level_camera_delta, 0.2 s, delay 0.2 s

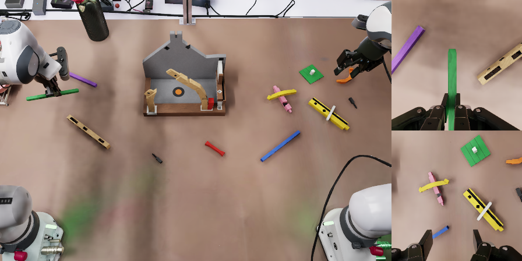R 520 886 669, -25 97 -1, 97 25 4, 61. L -514 1031 679, 2 100 2, 25 2 -97, 11. Camera 1147, 1 89 45, 100 -1 0

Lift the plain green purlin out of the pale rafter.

R500500500500500500499 L460525536497515501489
